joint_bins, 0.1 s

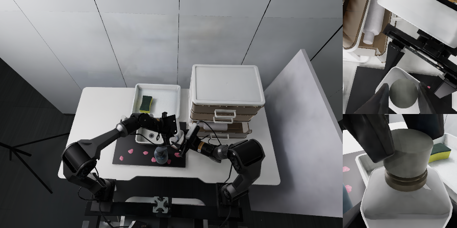R joints 27 102 -18 -36 -60 4, 251 -49 131, 46 82 -34, 88 -48 3, 67. L joints -41 96 -68 -40 40 65, 250 -45 203, 9 -65 -76, -99 -14 0, 31. Camera -86 -45 1047, 46 3 -89, 4 -100 -1

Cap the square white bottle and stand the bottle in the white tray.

128 128 128 128 128 128 146 128 128 130 123 125 134 52
